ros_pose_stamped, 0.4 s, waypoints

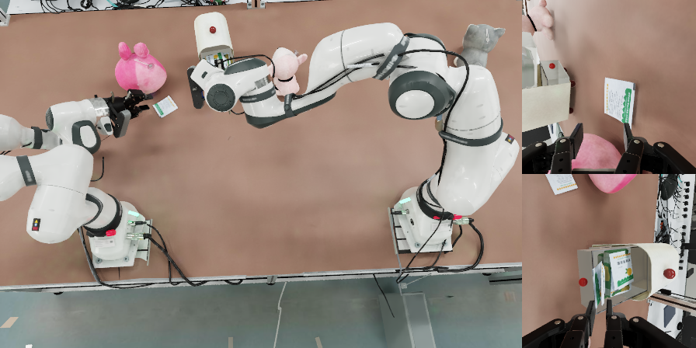R 431 136 223, 71 9 -70, 70 9 71, 17. L 454 444 62, 50 -65 -57, -29 49 -82, 52. Camera -276 21 1161, 35 0 -94, -4 -100 -2
right_pose: {position: {x: 0.4307, y: 0.1359, z: 0.2232}, orientation: {x: 0.609, y: 0.692, z: 0.289, w: 0.257}}
right_gripper: {position: 0.0174}
left_pose: {position: {x: 0.4536, y: 0.4441, z: 0.0620}, orientation: {x: -0.258, y: 0.848, z: -0.432, w: 0.166}}
left_gripper: {position: 0.0521}

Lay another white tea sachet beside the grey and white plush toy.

right_pose: {position: {x: 0.4301, y: 0.1338, z: 0.2242}, orientation: {x: 0.608, y: 0.693, z: 0.289, w: 0.257}}
right_gripper: {position: 0.0182}
left_pose: {position: {x: 0.4375, y: 0.4667, z: 0.1416}, orientation: {x: -0.254, y: 0.848, z: -0.436, w: 0.161}}
left_gripper: {position: 0.0523}
